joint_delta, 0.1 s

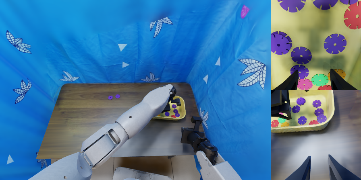R joints 24 -24 17 119 -41 -41 -26, 401 -161 116, 64 16 -75, 9 -99 -14, 27. L joints 24 5 -43 -68 -64 49 81, 545 -35 32, 0 1 -100, -98 -21 0, 48. Torso joints -182. Base. Head 10 58. Camera 147 69 844, 53 9 -84, 18 -98 0

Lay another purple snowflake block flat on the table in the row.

R500500500500500500500502 L507457545540473519480501 B500500500
